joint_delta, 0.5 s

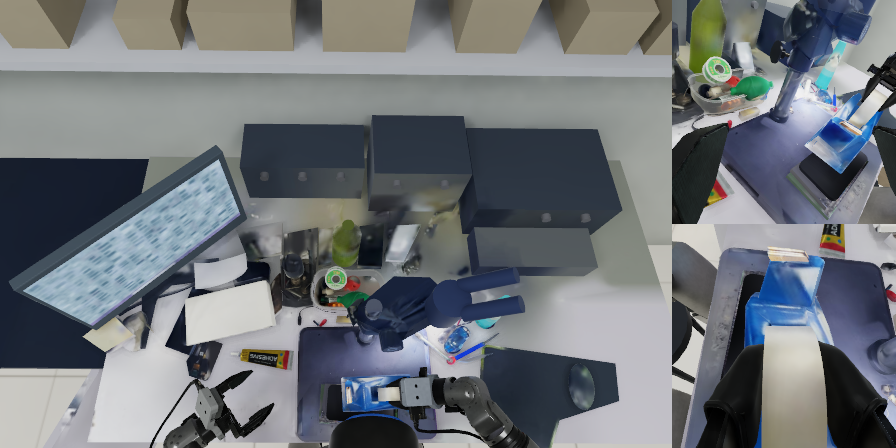R joints 2 -58 6 -46 14 24 62, 142 -68 141, 1 79 -61, 100 5 7, 26. L joints 48 60 16 -14 -70 -19 -63, 144 201 195, 60 -80 -9, -74 -59 32, 82. Camera 59 59 1129, 43 -1 -90, 0 -100 1

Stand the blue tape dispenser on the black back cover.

R402525617478476533516474 L500500500500500500500501
